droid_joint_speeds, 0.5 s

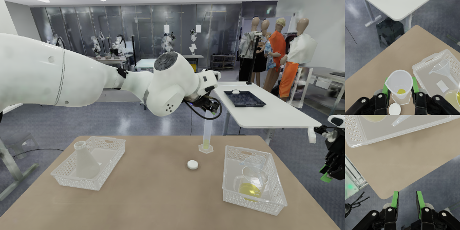R joints 7 -41 -35 -153 -15 120 -70, 333 -559 154, 11 13 -98, 84 -54 3, 29. L joints -34 18 -15 -96 19 161 -15, 554 -189 301, 54 -51 -67, -69 -72 0, 33. Camera -74 -36 591, 90 1 -45, 1 -100 -1

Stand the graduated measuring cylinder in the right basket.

[0.00, 0.00, 0.00, 0.00, 0.00, 0.00, 0.00, 0.66, -0.16, 0.20, -0.04, 0.36, 0.03, -0.17, 0.01, 1.00]
